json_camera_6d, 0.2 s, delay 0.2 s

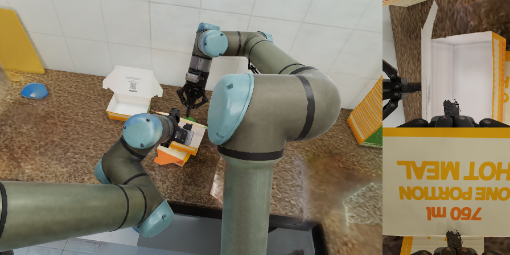R -12 -54 905, -24 90 35, -93 -31 17, 0. L -52 0 802, 18 -2 98, -30 95 8, 1. Camera 772, 9 -66 -75
{"right": {"position": [-0.012, -0.054, 0.905], "rotation": [-0.264, 0.288, -0.921, -0.934, -0.313, 0.170], "gripper": 0.000}, "left": {"position": [-0.052, 0.000, 0.802], "rotation": [0.935, 0.312, -0.167, -0.303, 0.950, 0.078], "gripper": 0.001}}

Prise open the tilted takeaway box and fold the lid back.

{"right": {"position": [0.005, -0.072, 0.900], "rotation": [-0.264, 0.290, -0.920, -0.934, -0.313, 0.170], "gripper": 0.000}, "left": {"position": [-0.056, 0.019, 0.814], "rotation": [0.935, 0.312, -0.165, -0.303, 0.950, 0.078], "gripper": 0.000}}
